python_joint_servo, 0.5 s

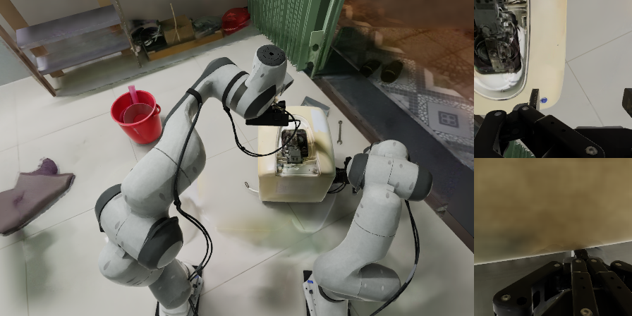R joints -10 39 -17 -120 79 100 16, 521 -328 27, 27 87 -42, 96 -25 9, 0. L joints -46 -4 9 -95 10 102 -36, 494 -9 500, 26 1 -97, 1 100 1, 88. Camera -111 41 1218, 52 4 -86, 4 -100 -2
right.servo_j([-0.169, 0.680, -0.302, -2.096, 1.380, 1.751, 0.287])
right.gripper.move(0.000)
left.servo_j([-0.806, -0.078, 0.164, -1.652, 0.173, 1.776, -0.634])
left.gripper.move(0.088)

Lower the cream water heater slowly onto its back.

right.servo_j([-0.187, 0.668, -0.287, -2.091, 1.387, 1.695, 0.302])
left.servo_j([-0.762, -0.181, 0.199, -1.736, 0.178, 1.777, -0.552])
